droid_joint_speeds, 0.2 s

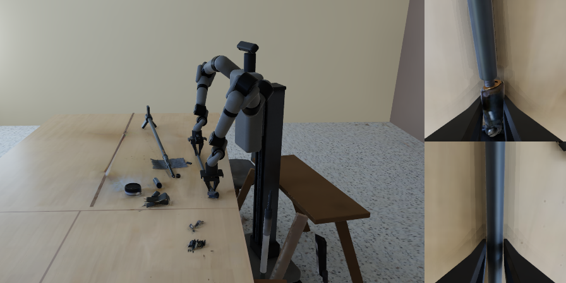R joints -38 76 -87 -131 9 41 -17, 210 -179 16, 4 19 -98, 99 -17 1, 17. L joints 40 148 24 -142 35 19 -20, 286 270 14, 0 1 -100, -97 25 0, 20. Camera 822 1764 833, -32 -88 -34, -94 34 0

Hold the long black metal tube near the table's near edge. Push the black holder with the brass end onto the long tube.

[0.00, -0.01, -0.01, 0.00, 0.01, -0.02, 0.01, 0.56, 0.01, 0.00, 0.02, 0.00, 0.01, 0.01, 0.00, 1.00]
